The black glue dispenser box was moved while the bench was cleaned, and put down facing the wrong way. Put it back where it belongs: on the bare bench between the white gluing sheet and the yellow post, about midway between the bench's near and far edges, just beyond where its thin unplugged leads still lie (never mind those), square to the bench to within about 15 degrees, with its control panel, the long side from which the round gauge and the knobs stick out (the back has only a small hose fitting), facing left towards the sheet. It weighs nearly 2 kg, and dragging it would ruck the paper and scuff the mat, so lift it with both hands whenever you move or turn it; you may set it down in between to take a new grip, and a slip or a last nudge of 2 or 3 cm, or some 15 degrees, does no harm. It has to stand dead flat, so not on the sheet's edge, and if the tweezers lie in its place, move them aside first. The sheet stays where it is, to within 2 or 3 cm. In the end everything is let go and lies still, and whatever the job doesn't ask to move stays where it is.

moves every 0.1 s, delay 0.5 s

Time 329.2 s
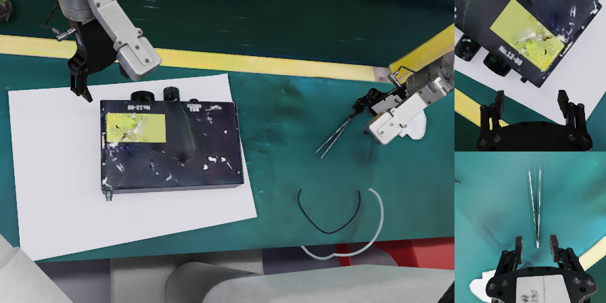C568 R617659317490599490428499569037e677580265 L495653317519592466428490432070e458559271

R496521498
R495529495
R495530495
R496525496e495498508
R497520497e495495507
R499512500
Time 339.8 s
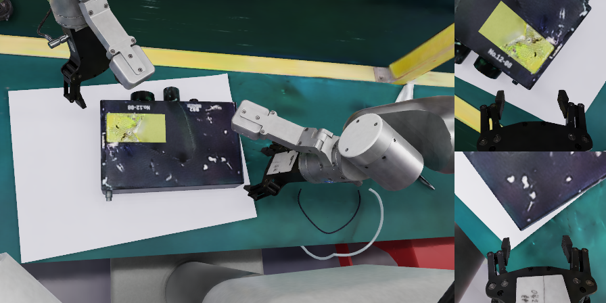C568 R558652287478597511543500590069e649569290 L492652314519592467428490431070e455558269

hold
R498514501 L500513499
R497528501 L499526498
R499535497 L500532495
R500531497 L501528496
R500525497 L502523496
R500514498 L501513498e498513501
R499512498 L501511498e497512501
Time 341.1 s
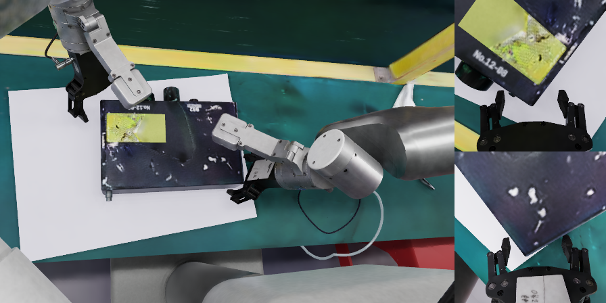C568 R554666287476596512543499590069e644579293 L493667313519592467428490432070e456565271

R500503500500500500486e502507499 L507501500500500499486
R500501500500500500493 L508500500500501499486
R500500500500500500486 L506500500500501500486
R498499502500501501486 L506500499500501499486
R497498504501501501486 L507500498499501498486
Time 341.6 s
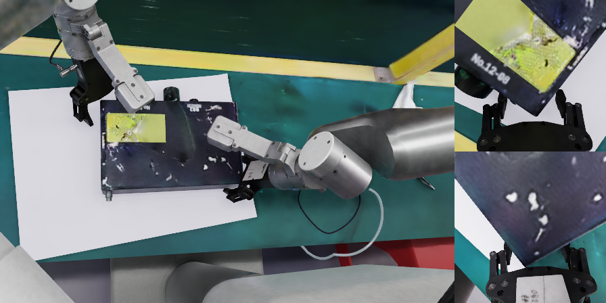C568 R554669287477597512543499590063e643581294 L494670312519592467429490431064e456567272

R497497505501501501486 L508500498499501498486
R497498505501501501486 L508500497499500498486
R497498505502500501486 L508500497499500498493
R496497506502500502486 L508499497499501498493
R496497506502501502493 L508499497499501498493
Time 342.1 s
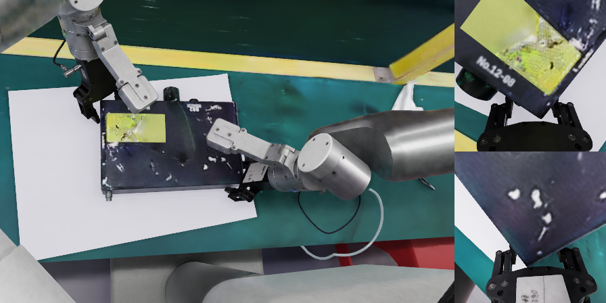C568 R554670286478597511542500591048e643582294 L495670313519593467429490431046e456567272

R496497506502501501493 L508500497
R496497506501501501493 L508500497
R496497506 L508500497
R496497506 L508500497
R496497506 L508500497
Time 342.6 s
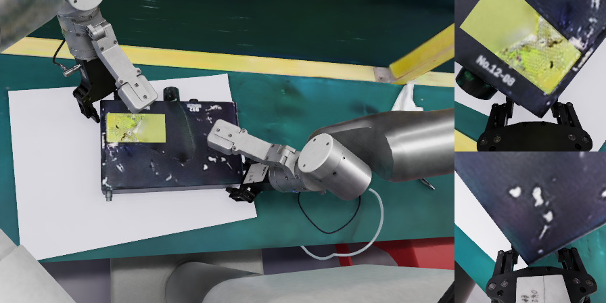C568 R555670286478597510542500591046e643582294 L495670313519593467429490431046e456567272

R496497506 L508500497
R496497506 L508500497
R496497506 L508500497
R496496507502501502490 L508499498
R496495508503501502490 L509498499
R495493509503501503490 L510497499499501497490
R494491510503501503484 L512495499500501496490
R493487510503501503492 L513491499500501496490
R493483510504501502484 L513487498500501496490
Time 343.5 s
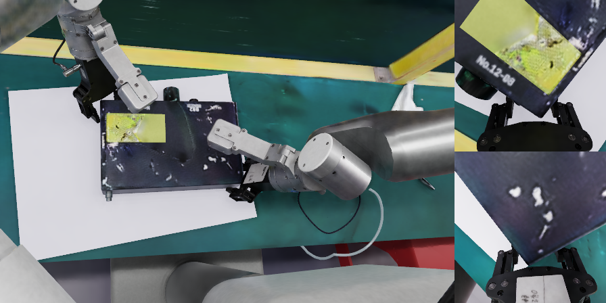C568 R555670286478597510542500591045e644582293 L495670313519593467429490431046e456567272

R498480512503498502486 L518483497500499496490
R502479513502496502489 L521482496499496496490
R509480518502494502492 L527482494500493496490
R513481520502491502492 L531483492500491496490
R518483523502489501493 L536485490500489495490
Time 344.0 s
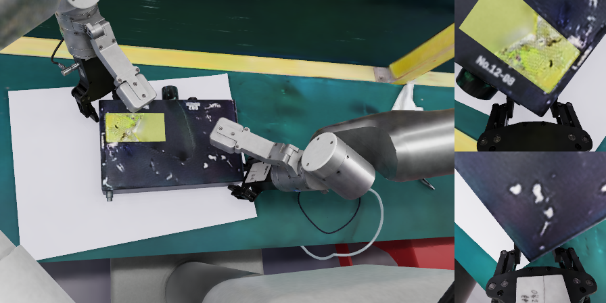C568 R555668286478597511543500590038e646581292 L494668312519593467428490431044e456566271

R521485525502487501490 L539486489501488495490
R512488518501492502490e515484489 L533489492501492495490
R511491516500491502504e510477491 L534491490500491495490e494502493
R517493520501486502500 L539492488500487495490e492504492
R512493516501490502500 L536492491501491494490
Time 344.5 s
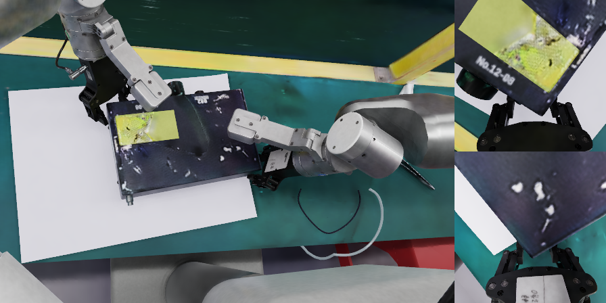C568 R565663292479598507528499596033e654576288 L500663309522593469440488421044e453563268

R511493513500489502500 L536491491501491495490
R515494516500484502500e501471493 L541492488501488496490
R511494511500489502500e500476495 L536490493502491495490
R510493511500488501500 L537489493502491495490
R515495514499483501500 L543490491501487496490e497509499
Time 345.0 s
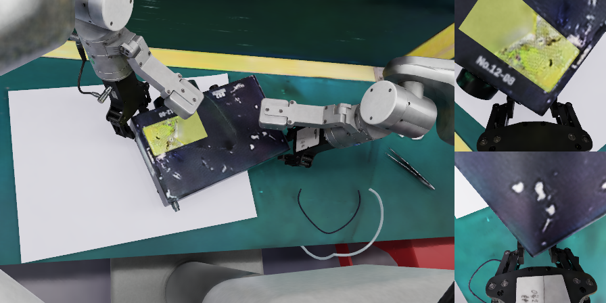C568 R577661302481598503509499600031e662569282 L510662304528593475457489410044e450562265

R508495508498488501500 L535490494502492495490e498509500
R506496506498488502500e503501497 L536491495502492495490
R510496510499483502500e505504497 L541491493502487496490
R505496504498488502500 L535491497503491496490
R503497502497489502500 L534491498503492496490
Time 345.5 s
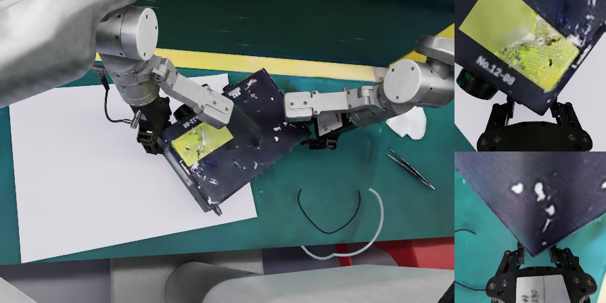C568 R589661311483599500486498599031e663561279 L523662298532593483479489403044e449563263

R508498506498485502500 L542491497503488496490
R504498502498488502500e503507499 L535491500503492496490e505517508
R502498500497488502500e503509500 L535490502504492496490e506521509
R504498505497485503500 L541491502504488496490
R501498500497489503500 L535491504504492496490
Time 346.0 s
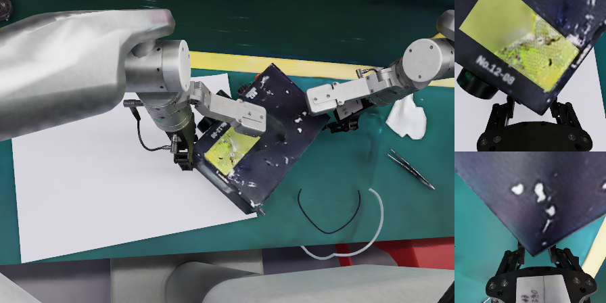C568 R598661319486599498468498595030e664560277 L536662293536592489499489401044e449568265

R501499500497489502500 L536491506504491496490
R503500502497486502500 L543490504504487496490
R500500499497489502500 L535490508505491496490e518506516
R500501498497489502500 L535490509505491495490e521500517
R502501502497486502500 L541490510505486496490
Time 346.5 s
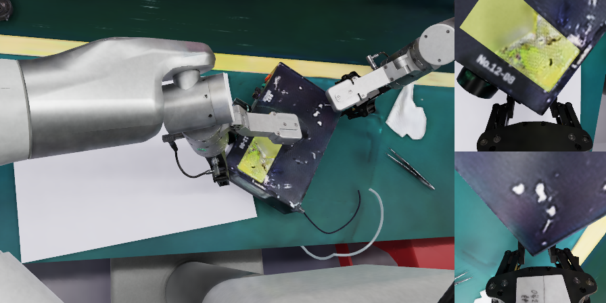C568 R606660326488599495450498586030e665562277 L549662289537593497517489402044e453577270

R500501498497489502500 L535490512505489496490
R500502497497489502500 L535490513505490496490
R501501500497487502500 L540490513505486496490
R499501498497490501500 L534491516505488497490
R499502498497489502500 L534491516505488497490
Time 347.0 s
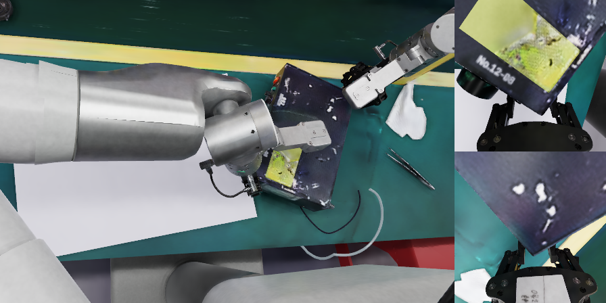C568 R613660332489599494434498575030e664562279 L564662284537593503536489407044e462582277

R501502500497486502500 L539491515505484497490
R499503498497490502500 L531491517505488497490
R498506496497492501500 L527494519505489497490e523513505
R498508497497490502500 L529498519504487498490e527516504
R498511496497491502500 L528501519503488497490
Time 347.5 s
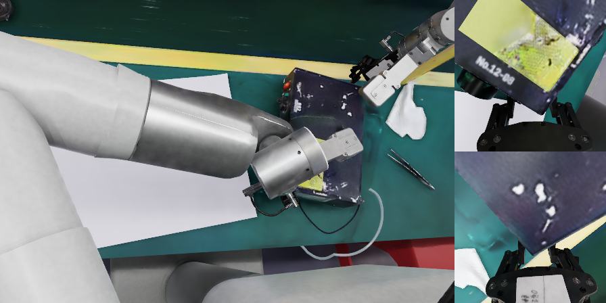C568 R618660336491599492422498563030e662563280 L577662280536593509549489413044e477586285

R496514494497493502500 L522503521504490497490
R492513492497495502500 L513503521505493498490
R491512491497497502500 L507503521505495499490
R491510491497498502500 L504501520504495499490
R492509491497498502500 L504501519504496498490
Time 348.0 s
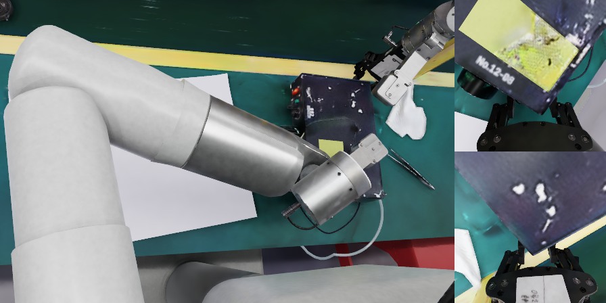C568 R622662340493599490414499551030e660564282 L590664278535593514561489421043e490591289

R493508492498498501500 L503501518504496498490
R494507491498498501500 L502501516503496499490
R495505492498499501530 L501500513502497499516
R496505492498499501530 L501500510502497499516
R499505495498499500520 L501500507501497500512
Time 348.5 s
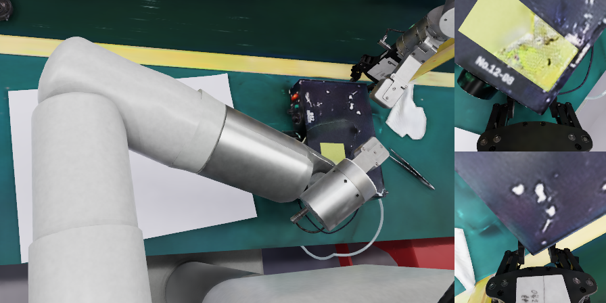C568 R623666341493599490413499549030e659566284 L593668278534593515563489423043e494594289

R502503499499500499515 L501500501500499500513
R502501500500500499511 L501500499500499500512
R502501499500500499507 L501499498500499500508
R502500500 L501499498
L501500498
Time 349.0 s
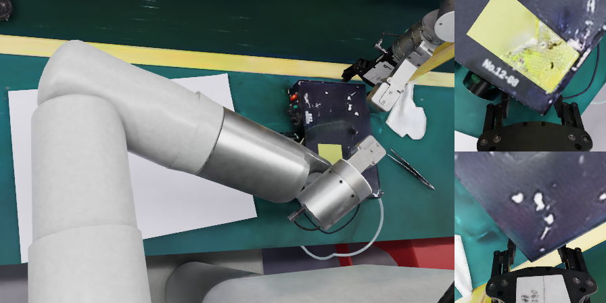C568 R622668339492599488412499548058e659567284 L593669280534592517564490424057e494595288

hold
hold
hold
hold
hold
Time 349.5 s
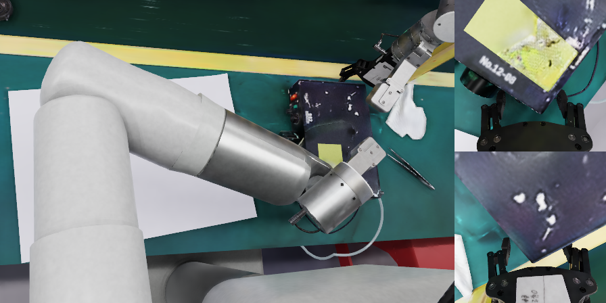C568 R622668339493599488412499548069e659567284 L592669279534592517565490424068e494595288

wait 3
R501494501 L498493499
R502488503 L496487497
R502478504 L496477498
R501471503 L496470499
R500467503 L497466501
R500467503 L497466501
R498471499 L483477506
R496475496 L468487511e463477494
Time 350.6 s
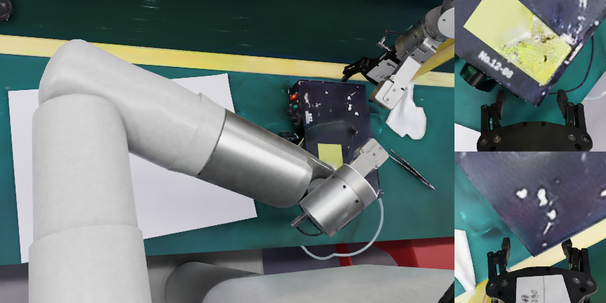C568 R623664339494599487412501548069e659565283 L591664277534593517565490425068e493593289

R496477494 L460492513e455477489
R496477494 L459492514
R496481496e500485493 L467494510
R497485497e499485495 L475495508
R499490498 L483496505
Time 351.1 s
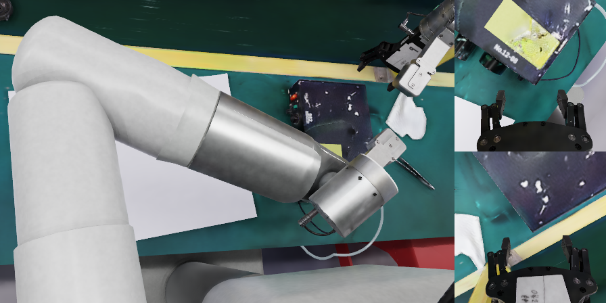C568 R623649339494599488412501548069e660559281 L585652278535592517565489425068e486586288

R499494498 L489497505
R499498498 L495498503e494491497
L498498501e497491499
L498499501
hold
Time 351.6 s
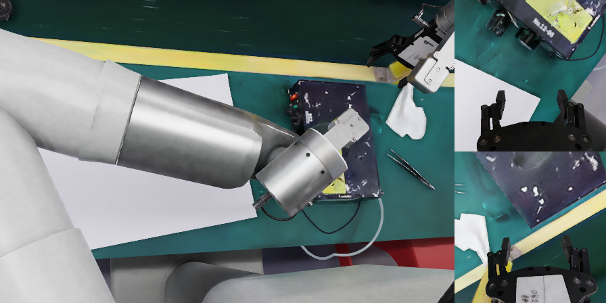C568 R621640337493599488412500548069e661554278 L570649282534592517565490425068e470580283

hold
hold
hold
hold
hold
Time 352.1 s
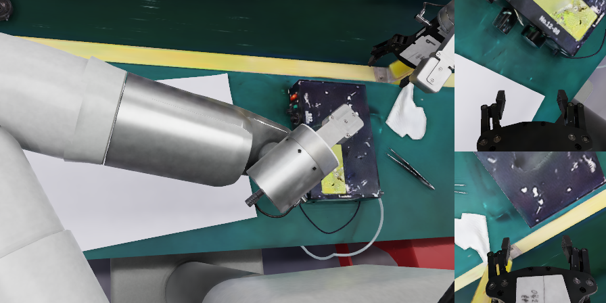C568 R621640336493599488412500547069e661553278 L569649283534592517565490425068e468578282

hold
hold
hold
hold
hold
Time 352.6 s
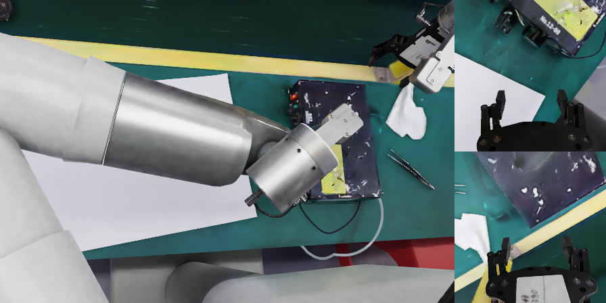C568 R621640336493599488412500547069e661553277 L569649283534592518565490425068e468578282

hold
hold
hold
hold
hold
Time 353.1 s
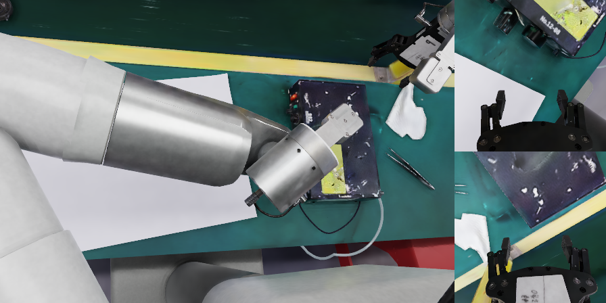C568 R621640336493599488412500548069e661553277 L569649283534592518565490425068e468578282

done
